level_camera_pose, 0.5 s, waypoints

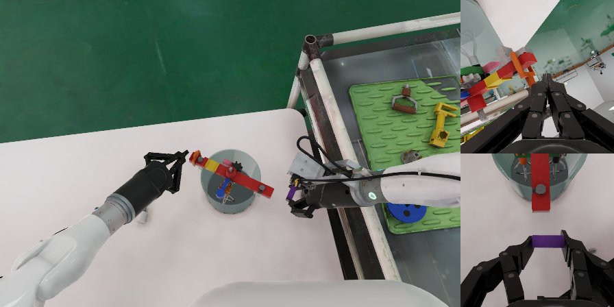R 149 858 266, -44 87 22, 46 2 89, 32. L -116 861 372, 45 51 73, -60 -44 67, 0. Camera 1037, 0 92 40, 100 0 0
R537714316456587522546502589032 L471715343545551573440456567000

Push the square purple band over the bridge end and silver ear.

R535722316456587522546501589000
